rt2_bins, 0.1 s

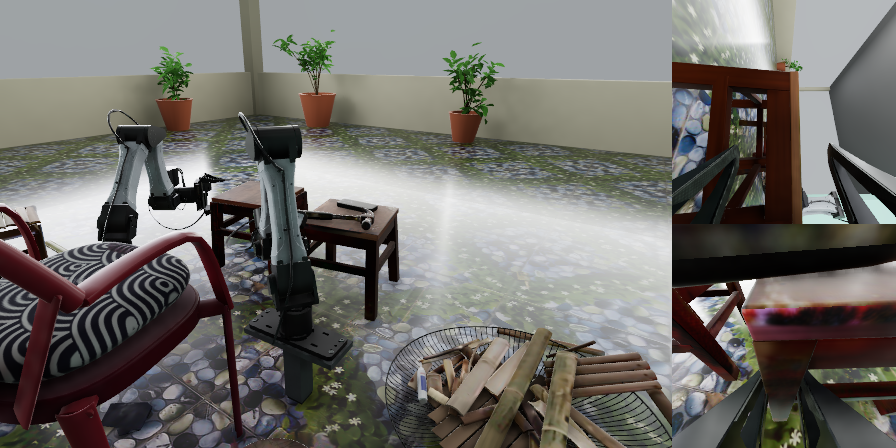R 307 -78 174, 92 13 -36, 14 -99 0, 31. L 431 355 224, 65 -76 0, 1 1 100, 93. Camera -529 -705 661, 79 49 -37, 52 -85 0

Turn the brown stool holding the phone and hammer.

0 131 130 130 128 127 118 255 128 128 128 128 128 128 13
